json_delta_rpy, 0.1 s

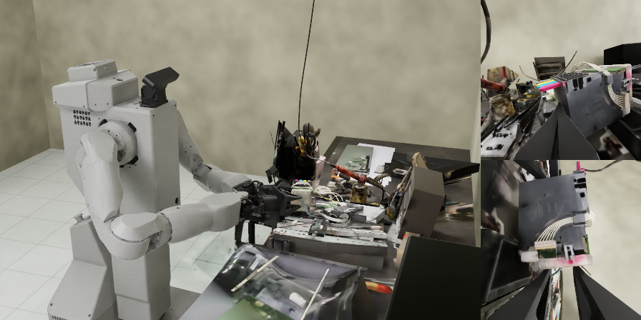R 616 48 126, 68 73 -12, 12 4 99, 31. L 579 171 108, 97 -11 22, -8 -99 -11, 0. Base. Camera 1118 -1645 920, -37 87 -34, 92 39 0

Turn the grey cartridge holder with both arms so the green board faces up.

{"right": {"position": {"x": 0.9, "y": -1.2, "z": 0.6}, "grip": 0.36}, "left": {"position": {"x": 0.5, "y": 1.5, "z": -0.2}, "rotation": {"roll": -0.2, "pitch": -0.1, "yaw": 0.3}}}
